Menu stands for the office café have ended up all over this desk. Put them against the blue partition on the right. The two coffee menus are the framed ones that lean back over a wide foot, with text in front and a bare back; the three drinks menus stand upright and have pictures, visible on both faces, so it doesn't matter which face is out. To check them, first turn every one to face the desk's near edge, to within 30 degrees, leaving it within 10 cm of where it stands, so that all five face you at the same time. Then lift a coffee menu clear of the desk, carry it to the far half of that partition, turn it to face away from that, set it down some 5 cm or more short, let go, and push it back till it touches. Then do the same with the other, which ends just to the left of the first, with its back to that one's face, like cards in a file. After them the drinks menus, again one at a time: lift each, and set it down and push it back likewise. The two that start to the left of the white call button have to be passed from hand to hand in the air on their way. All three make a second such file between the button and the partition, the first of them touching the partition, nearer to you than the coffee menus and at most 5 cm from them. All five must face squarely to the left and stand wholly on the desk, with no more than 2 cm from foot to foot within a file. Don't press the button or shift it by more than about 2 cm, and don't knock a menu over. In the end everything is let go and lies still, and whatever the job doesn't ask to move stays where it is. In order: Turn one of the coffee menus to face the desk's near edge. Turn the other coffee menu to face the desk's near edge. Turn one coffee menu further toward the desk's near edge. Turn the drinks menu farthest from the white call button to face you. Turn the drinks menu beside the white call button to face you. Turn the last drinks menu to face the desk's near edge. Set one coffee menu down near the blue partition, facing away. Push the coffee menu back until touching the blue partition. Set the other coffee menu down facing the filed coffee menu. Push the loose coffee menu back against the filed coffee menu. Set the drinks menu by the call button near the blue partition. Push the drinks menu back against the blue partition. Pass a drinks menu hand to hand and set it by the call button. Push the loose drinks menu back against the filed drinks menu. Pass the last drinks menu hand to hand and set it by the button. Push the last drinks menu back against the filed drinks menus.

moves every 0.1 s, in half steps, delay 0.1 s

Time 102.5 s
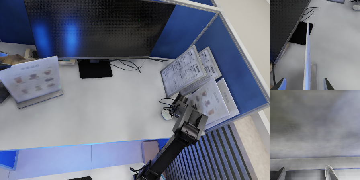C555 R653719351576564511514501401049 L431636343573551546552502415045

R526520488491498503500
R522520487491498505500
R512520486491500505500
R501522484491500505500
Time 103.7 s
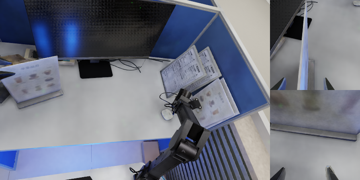C555 R633695349565572526539497408049 L431650343573552544552499415045

R371438459477426519500 L499516504506500501460
R371438457479426515500 L500500502506500501460
R372442453482424513500 L502492500504500501469
R374442453484424512500 L502492500504500501489
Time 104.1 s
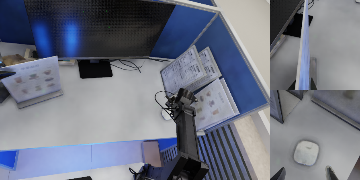C555 R610679343541579546577497436049 L430653344573551546552502415003

R374438451490422511500 L502494498
R374438449492422509500 L502494498
R371440445495420507500 L509472497505502495500
R371442443497418508500 L515450496508506489498
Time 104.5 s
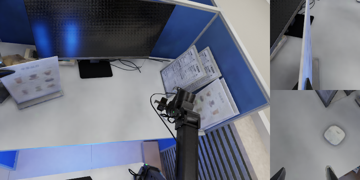C555 R587663336511580559598502479049 L430653344573551546552502415003

R372444439500416510500 L529436486508508489498
R374444439502414511500 L542430476510512489498
R374444439504414511500 L573444451508518489498
R376444440506414511500 L594452430508522489498
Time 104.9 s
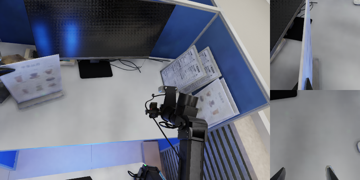C555 R564649327474575561595507531049 L435646341574551544550503413003

R380448440508414513500 L608462418506524489498
R386448441508414513500 L606466420508524491498
R389452446510416516500 L602468421507526493498
R391452448512416516500 L600472423507524493498
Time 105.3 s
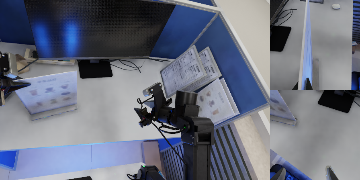C555 R542636318439566544564508576049 L454643325581549532536501407003

R390458452512416516500 L596476420507524495498
R390460456514416516500 L596476420507522495498
R389472458514418514500 L591476424507522495498
R389480460514422514500 L589478425507522495498
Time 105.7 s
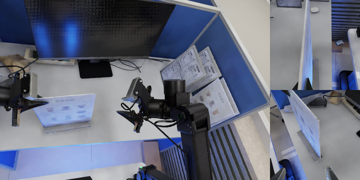C555 R521626310418556513517502599049 L472642309585549520522502402003

R412492470511440510496 L570480444507516495498
R433500477507456509500 L551480462507512495498
R466528486501476504500 L527472484507506495498
R485554494498488502500 L511468498507502495498
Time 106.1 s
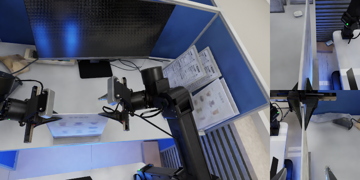C555 R507626306414551491486495599047 L482642300586550512514501401003

R496564499 L504462501507502493498
R498560500 L506464501507502495498
R498538498498498502460 L506466499505502495498
R498518498498498502460 L504466499505502495498
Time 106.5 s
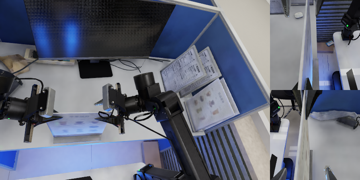C555 R507636307415551490485495599033 L482638300586550513514502401003

R498506498496498501468 L504474499505502495498
R500510498494498499487 L507480497505504493498
R498504498498498502500 L505492495501504496498
R495494495497494506500 L503498496498500500498
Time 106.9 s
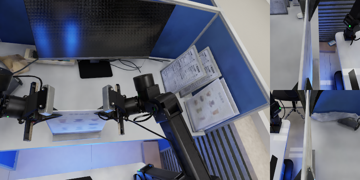C555 R507635306414550489485495599003 L481637301585550515516504401003

R495492493497494508500 L501502496498500500540
R493488493498494510498 L500504498498498502540
R493484491498494510498 L500504500500498502533
R494482489496492510498 L500502500500498502513
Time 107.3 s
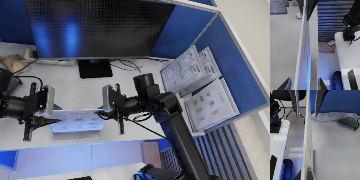C555 R507635306414550489485494599003 L481637301585550514515503401042

R496484489497492508498 L498502502
R496488489495492507498
R496490489495494507498
R494490489495494507498
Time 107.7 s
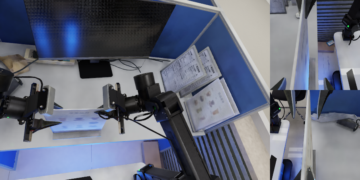C555 R507634306414550489484494599003 L481637301585551514515502401045

R494490489494494509498
R494490489496494510498
R494490489496494510498
R496490489497494508498
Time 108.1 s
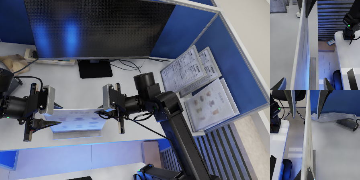C555 R507634307414550490485494599003 L481637301585551515516503401045

R496490489495492507498
R496490489495492507498
R494490487495494507498
R494490487494494509498
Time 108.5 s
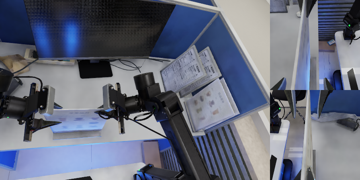C555 R507634306414550489484495599003 L481637301584551515516503401045

R494490489496494510498
R494490489497494508498
R494490489497492508498
R496490489495494507498
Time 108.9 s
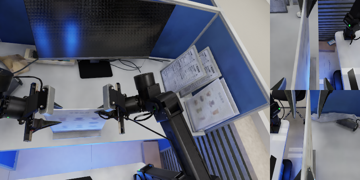C555 R507634306414550489485494599003 L481637301585551515516503401045

R496492489495494507498
R496492489495494507498
R494492489495494507498
R494492489495494507498
R496492489497494508498
R496492489497494508498
R495492491497494508498
R493492491495494507498
R494492489495494507498
R517496497493502507498 L500476500
R538502504491512505498 L500450498
R571500513493526505498 L499430494
R589494516495532507498 L496426487498498502500
R599494526497540508498 L476444474504484503500
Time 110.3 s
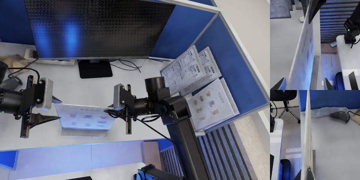C555 R520635311414551505504496600003 L481624301585550518517506402045

R597496528496540510498 L457466465512470504500
R595498529496542512498 L452480468514466502500
R593498529498542514498 L461486478516470501500
R592496531498542514498 L479498493508482501500
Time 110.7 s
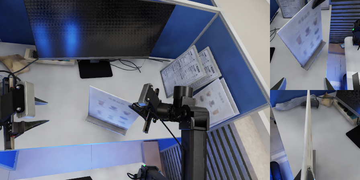C555 R542636319422552534537495593003 L473618294579549537534515407045

R592496531500542514498 L493500503502492500500
R595494529501542516498 L501504506
R595492527504542515498 L501504504
R595488523506540515498 L501504504
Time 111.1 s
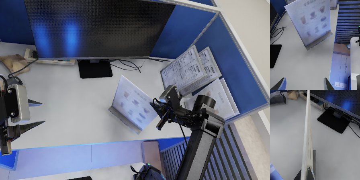C555 R564637325437552558566495575003 L472618294578548540537516409045

R596484520506538515498 L501502504
R599480516508538515498 L501502504
R599476512508536513498
R600474510510534512498
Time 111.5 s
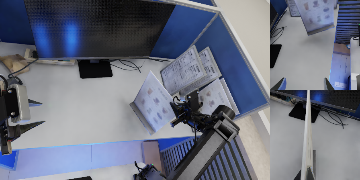C555 R586637328457552574585496552003 L472618294578548540537516409045

R600474510510532512498
R599476512510530512498
R603478515511528510498
R605484517511526510498
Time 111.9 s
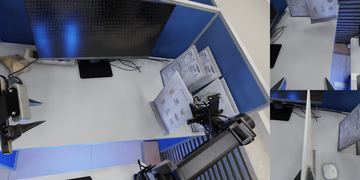C555 R608635328475551582595496531003 L472619295578549540537516409045

R606490519509526508498
R603502527509520506498
R602512533507516505498
R584530542507508505498
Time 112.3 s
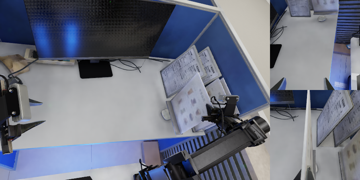C555 R629637332488551585599496516003 L472619295578549540537516409045

R565542547508500503498
R533542536508496503498
R510540524507494505498
R496532512505494505498
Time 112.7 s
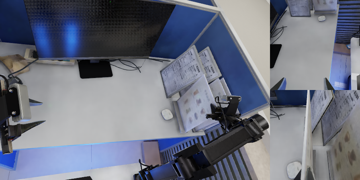C555 R638647338490551585599497513003 L472619295578549540537516409045

R495528505505496505498
R498528500501498504498
R500526498497502504498
R499520496495502503540
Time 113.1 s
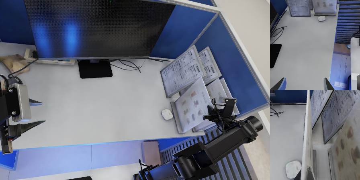C555 R639651338490550586599497514003 L472619295578549540537516409045

R499518496495502503540
R494514497497500506533
R494512497497500506514
R494512497
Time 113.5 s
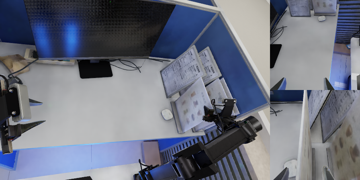C555 R639652338491552585599496513044 L472619295578549540537516409045

R492512499497500506500
R492512499499500506500
R492510497499500506500
R494510497499500506500
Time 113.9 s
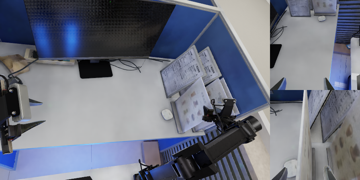C555 R639652338491552585599496513045 L472619295578549540537516409045

R494510497499498506500
R494484497499498506500
R492460497499500506500
R486440498497500506500
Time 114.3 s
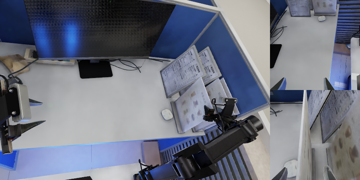C555 R640647338492551585599495512045 L472619295578549540537516409045

R482436497494500509500
R458462497485508506500
R436492496477518504500
R421528497467536503509
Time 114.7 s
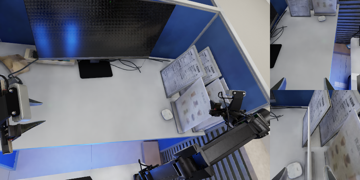C555 R633637339496557582599493509045 L472619295578549540537516409045

R421552497464550500509
R446586506465566502512
R471604514469574505508
R496624528475584504511
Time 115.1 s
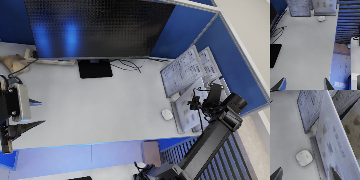C555 R619648340522572565597490479060 L472619295578549540537516409045

R504632537482586501508
R514634539494590499511
R519634535505590497508
R520630526513590494510
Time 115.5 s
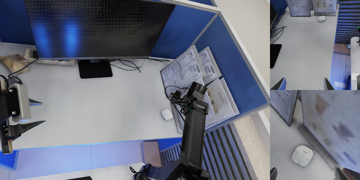C555 R618673349549577541575486435073 L472619295578549540537516409045

R521628520520588491507
R519622507524582490509
R516616499526578488506
R511586494522560487506
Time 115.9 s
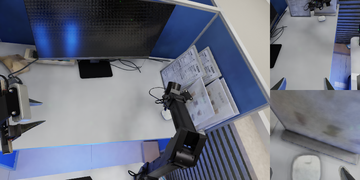C555 R620696353569570521535494406084 L472619295578549540537516409045

R510560489516546488500
R508528487508526491500
R506512487501512494500
R504504486497504495500
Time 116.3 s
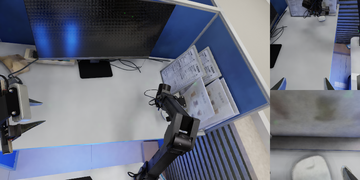C555 R621703353574566514517502401087 L472619295578549540537516409045

R504504486495502495500
R505504485492502497500
R503506484492502497500
R503506484492502497500
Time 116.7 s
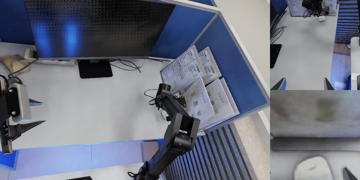C555 R621703353574565514517503401087 L472619295578549540537516409045

R503506484492502497500
R503506484492502497500
R503506484492502497500
R503506484492502497500
R503506484492502497500
R502506486494502497500
R502504490
R501504494
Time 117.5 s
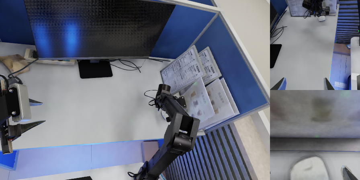C555 R621703352575565512516500401087 L472619295578549540537516409045

R501502496
R501502496
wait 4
R509516495
R517528495
R526554504
R530574515
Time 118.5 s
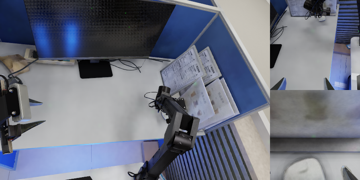C555 R624708351576564511514499401087 L472619295578549540537516409045

R526568516
R522550514
R524526514
R529516511
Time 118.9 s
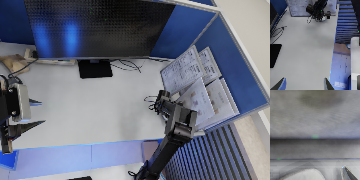C555 R629719352576564510514499401087 L472619295578549540537516409045

R539506510
R546502514
R552502514
R554504515
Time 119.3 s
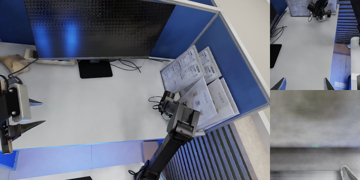C555 R637719353576564510514500401087 L472619295578549540537516409045

R543506511
R531506511
R523506510
R523506510
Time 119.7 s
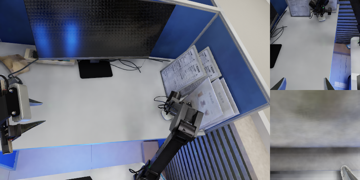C555 R644719354576564510514499401087 L472619295578549540537516409045

R515506506
R505506505
R486496502
R467488501
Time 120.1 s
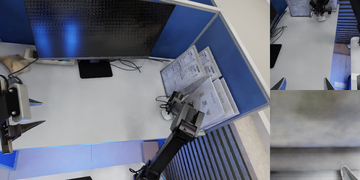C555 R645719355576564511514499401087 L472619295578549540537516409045

R450452496
R440418494
R445394475
R451392454
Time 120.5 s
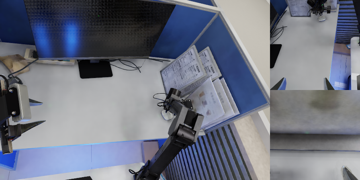C555 R635707354575565513517500401087 L472619295578549540537516409045

R457396440
R459404439
R470430449
R478452460
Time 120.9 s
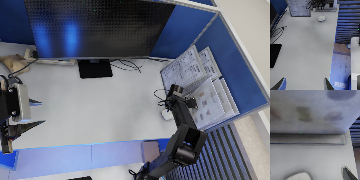C555 R628689344575565513516501401087 L472619295578549540537516409045

R489478478
R495490491
R498496498
R500496498
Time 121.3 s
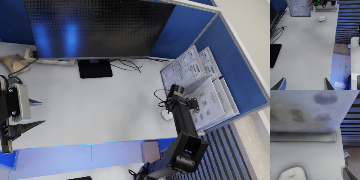C555 R626686342575565512516499401087 L472619295578549540537516409045

R500494498
R500494500
R500494500
R500494500
R500494500
R500494500
R500496500
R500496500
hold
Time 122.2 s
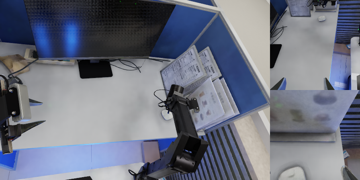C555 R626686341575565511516499401087 L472619295578549540537516409045

hold
hold
hold
hold
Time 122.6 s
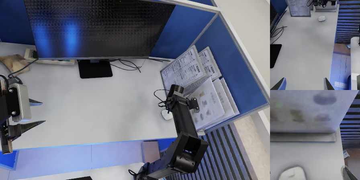C555 R626686341575565512516499401087 L472619295578549540537516409045

hold
hold
hold
hold
